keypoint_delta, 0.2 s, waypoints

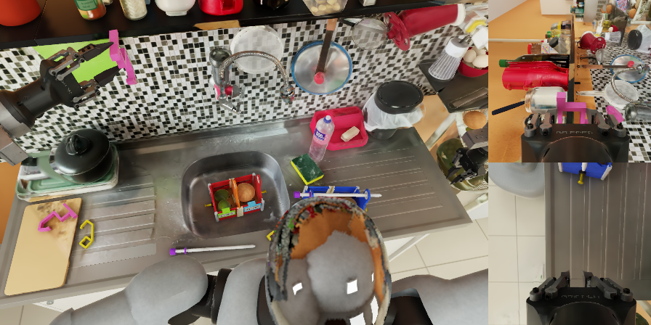R 634 825 476, 0 100 0, -17 0 99, 20. L -240 370 475, 72 -3 69, 3 100 1, 48. Camera 1127, 0 84 55, 100 0 0

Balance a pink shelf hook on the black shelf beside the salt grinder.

R501500500500500496498500505 L496501526500487498500512498
